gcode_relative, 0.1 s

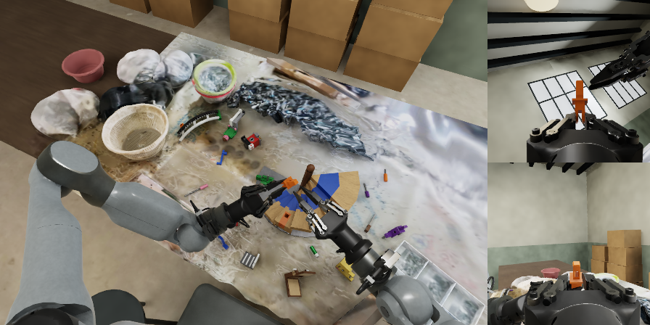R 473 -26 317, 43 90 3, 90 -43 0, 23. L 499 16 285, 67 -61 42, -38 -77 -52, 15. Camera 135 -39 949, 47 23 -85, 44 -90 0

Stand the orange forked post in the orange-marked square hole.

T1 G91 G1 X-6.8 Y-22.0 Z-10.4 A-1.1 B0.6 C0.6 S24.2
T2 G91 G1 X0.0 Y0.0 Z0.0 A0.0 B0.0 C0.0 S0.0
